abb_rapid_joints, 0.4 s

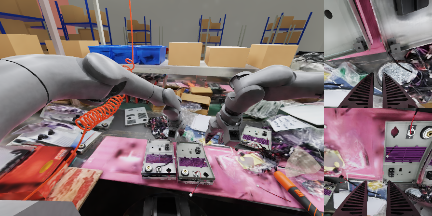R joints 14 -73 -104 -129 -32 25 70, 249 -226 126, 39 -2 -92, 6 100 0, 53. L joints -12 -1 131 -60 33 -20 -27, 437 -85 22, 51 -18 -84, 33 94 0, 23. Base. Camera -242 26 557, 89 -1 -46, 0 -100 0
T_ROB_R: MoveAbsJ [14.2,-73.2,-104.5,-129.0,-31.5,25.3,70.1], vmax, fine, tool0;
T_ROB_R: g_MoveTo 53.3;
T_ROB_L: MoveAbsJ [-12.4,-1.2,131.4,-59.8,32.8,-20.0,-27.5], vmax, fine, tool0;
T_ROB_L: g_MoveTo 22.5;
Set_base [0.0,0.0,0.0];

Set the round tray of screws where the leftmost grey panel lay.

T_ROB_R: g_MoveTo 53.8;
T_ROB_L: MoveAbsJ [-12.4,-1.3,131.4,-59.5,32.8,-20.2,-27.4], vmax, fine, tool0;
T_ROB_L: g_MoveTo 0.0;
Set_base [0.0,0.1,0.0];
